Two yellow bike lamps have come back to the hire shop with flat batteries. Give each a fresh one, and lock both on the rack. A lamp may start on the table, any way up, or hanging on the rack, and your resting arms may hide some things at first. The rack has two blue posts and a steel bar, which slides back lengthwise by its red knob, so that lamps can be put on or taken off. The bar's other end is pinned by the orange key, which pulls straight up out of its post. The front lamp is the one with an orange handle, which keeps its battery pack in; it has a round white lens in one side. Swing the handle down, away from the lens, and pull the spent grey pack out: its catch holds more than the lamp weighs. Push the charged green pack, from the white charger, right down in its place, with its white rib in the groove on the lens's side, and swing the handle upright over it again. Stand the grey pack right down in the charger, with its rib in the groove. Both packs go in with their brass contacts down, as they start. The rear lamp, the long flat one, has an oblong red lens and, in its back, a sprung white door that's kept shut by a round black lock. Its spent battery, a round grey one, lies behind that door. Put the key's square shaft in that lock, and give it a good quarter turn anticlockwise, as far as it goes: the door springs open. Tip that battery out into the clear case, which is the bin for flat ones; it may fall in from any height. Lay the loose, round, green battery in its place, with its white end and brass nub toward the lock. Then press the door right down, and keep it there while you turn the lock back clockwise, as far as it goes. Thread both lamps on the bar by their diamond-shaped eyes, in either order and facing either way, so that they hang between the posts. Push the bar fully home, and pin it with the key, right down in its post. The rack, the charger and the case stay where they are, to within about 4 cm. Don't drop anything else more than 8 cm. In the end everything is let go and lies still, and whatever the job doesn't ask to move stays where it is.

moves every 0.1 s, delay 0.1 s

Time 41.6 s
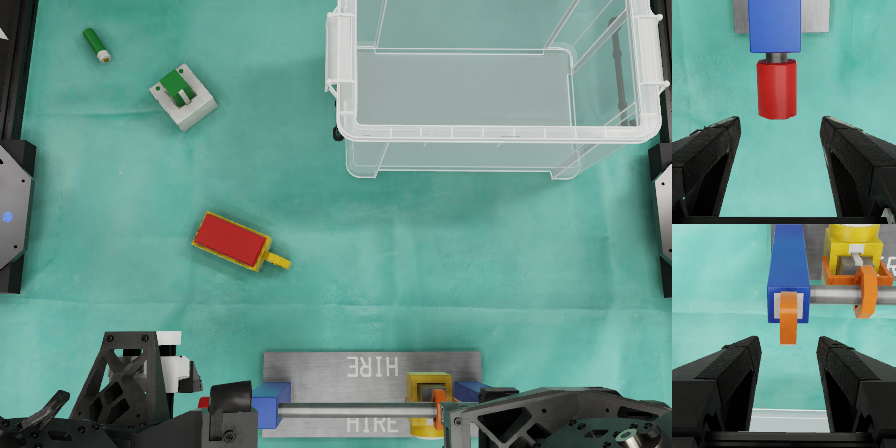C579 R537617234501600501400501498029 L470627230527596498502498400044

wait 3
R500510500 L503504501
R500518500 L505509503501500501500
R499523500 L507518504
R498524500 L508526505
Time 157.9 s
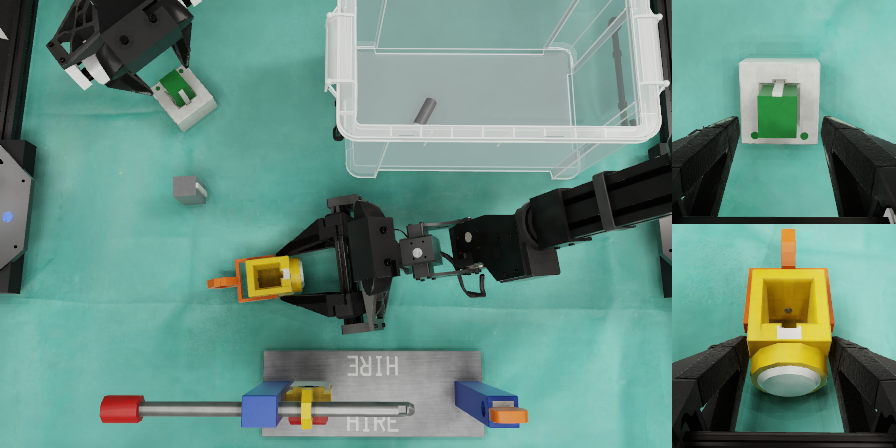C579 R487661266407535488487501599042 L451649321521595475425499434045

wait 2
L501508501
L501517501500501501500
L500522501
L499524499
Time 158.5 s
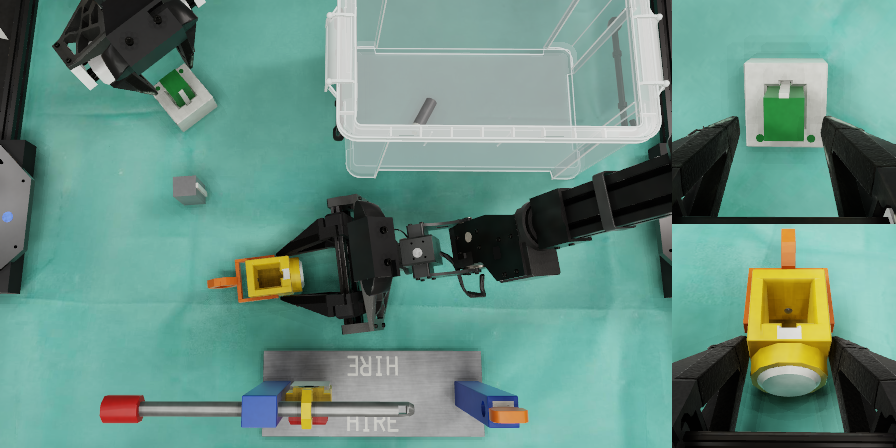C579 R487661266407535488487501599042 L452653322521595475424500435045

L498516497
L497510496
L497506495
L496505495
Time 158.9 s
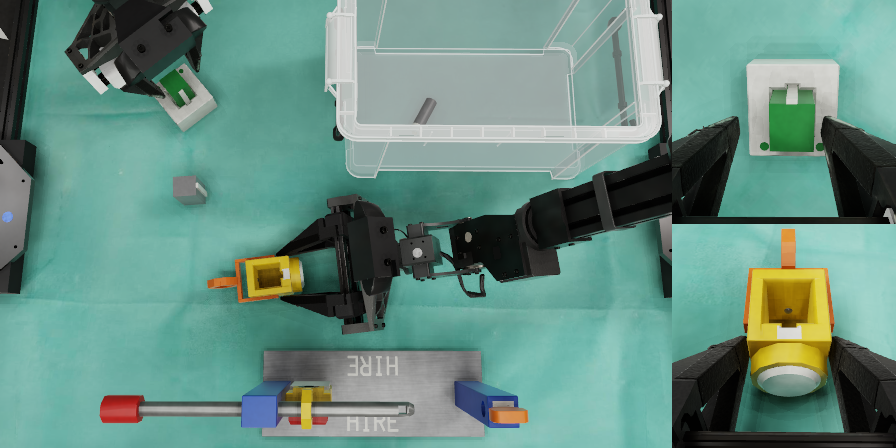C579 R487661266407535488487501599042 L452656323521595476424500435045

L496504495
L496504495
L498503497499501501467
L499502498499501500467
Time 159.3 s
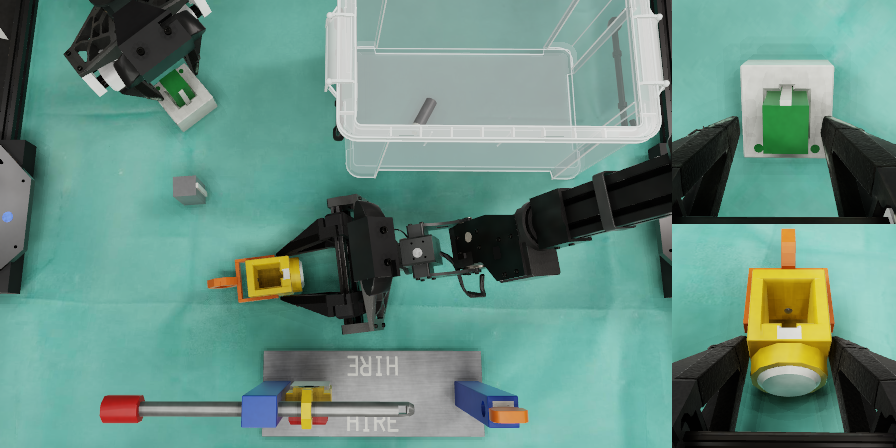C579 R487661266407535488487501599042 L451656322520595475424499435040

L499500499500500500478
L499501498500500500490
L499501499500500500490
L500500499500500500490
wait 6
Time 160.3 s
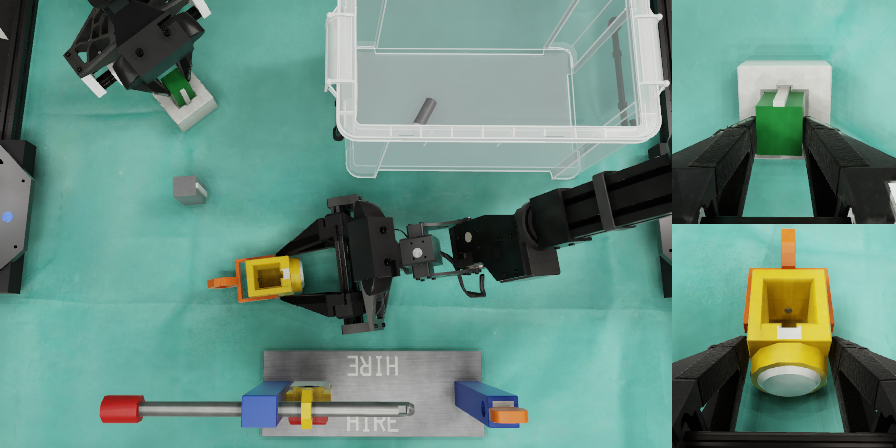C579 R487661266407535488487501599042 L451657322521595475424499435023

L502488501501501499490
L503477502
L504467503502500498490
L506462503
L515469485504492502490
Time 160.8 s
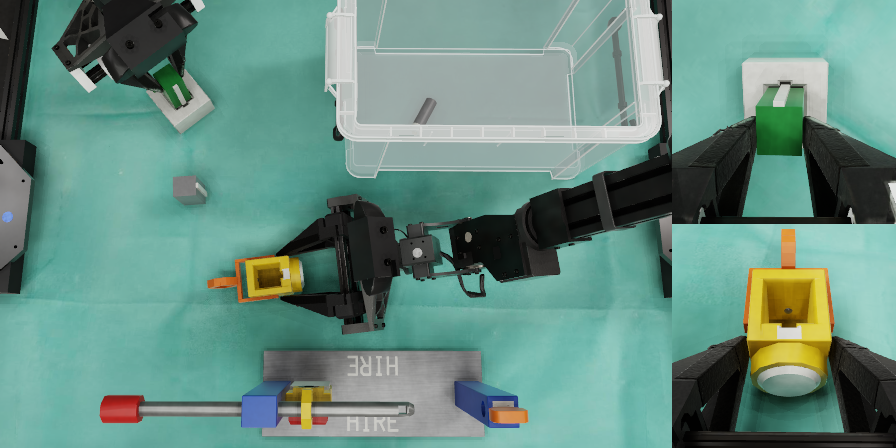C579 R487661266407535488487501599042 L450651321520595474424499435023

L524477467505484507490
L532483451507481507490
L534486447508479505490
L534487446509478501490
